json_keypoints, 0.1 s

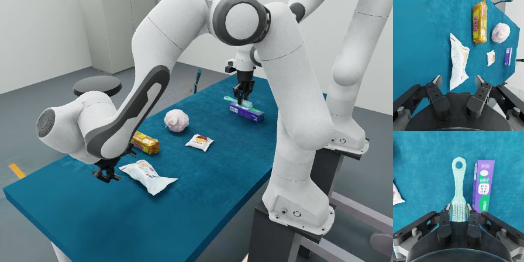R 389 -137 123, -1 0 -100, -13 -99 1, 34. L 435 532 129, 4 -62 -78, -7 -78 62, 76. Camera -198 980 712, 52 -68 -52, -79 -61 0
{"right": {"points": [390.4, -136.0, 243.1, 392.3, -109.9, 123.0, 385.2, -163.3, 123.3]}, "left": {"points": [431.2, 606.8, 223.0, 431.9, 494.7, 158.8, 439.0, 569.7, 99.5]}}

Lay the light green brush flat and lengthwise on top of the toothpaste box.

{"right": {"points": [388.6, -150.1, 245.1, 390.3, -140.4, 125.1, 387.6, -160.2, 125.2]}, "left": {"points": [431.3, 606.9, 222.9, 432.0, 494.7, 158.7, 439.1, 569.7, 99.4]}}
